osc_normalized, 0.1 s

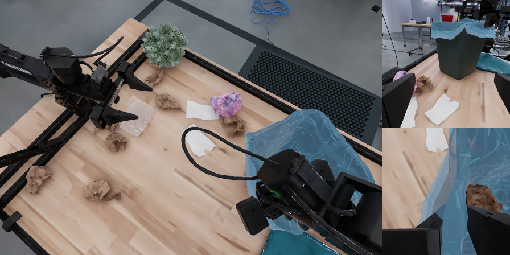R 53 -126 205, 21 39 -90, 89 -47 1, 17. L 65 225 183, 29 -96 -2, -95 -29 5, 80. Camera -110 -60 710, 33 25 -91, 57 -82 -1

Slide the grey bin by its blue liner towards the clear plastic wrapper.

[-0.020, 0.034, 0.003, 0.006, -0.001, -0.006, 1.00, 0.000, 0.000, 0.000, 0.000, 0.000, 0.000, -1.00]
